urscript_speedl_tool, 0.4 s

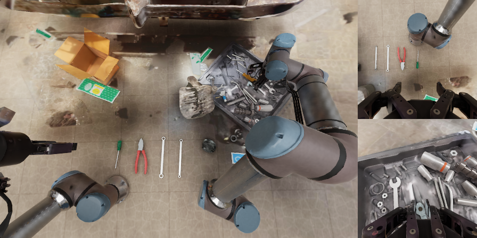R 484 781 328, 15 95 -27, -86 0 -50, 29. L -385 415 -19, 0 100 0, -100 0 4, 87. Camera 814, -2 99 16, 100 2 0

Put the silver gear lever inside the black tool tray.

speedl(in_tool([0.022, 0.001, -0.063, 0.00, 0.00, 0.00]), a=5) # right
rq_move(18) # right
speedl(in_tool([0.000, 0.000, 0.000, 0.00, 0.00, 0.00]), a=5) # left
rq_move(1) # left
